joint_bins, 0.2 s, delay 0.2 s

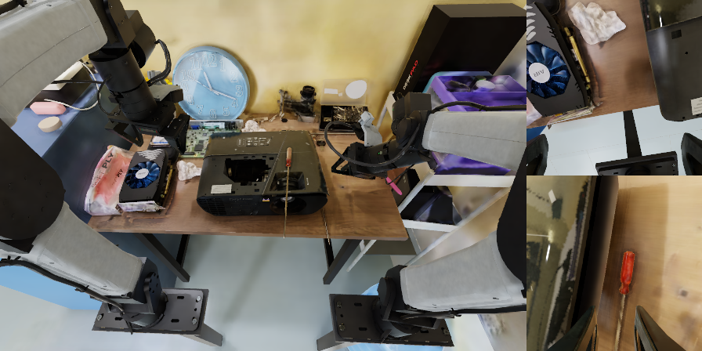R joints -7 83 46 -32 -35 -7, 306 -173 99, 37 52 -77, 22 -85 -48, 29. L joints 0 89 88 -86 0 12, 274 232 209, 5 0 -100, -20 -98 -1, 98. Camera -80 -6 548, 63 4 -78, 4 -100 -2

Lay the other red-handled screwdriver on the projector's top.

129 132 122 138 129 129 76 128 128 128 128 128 128 255
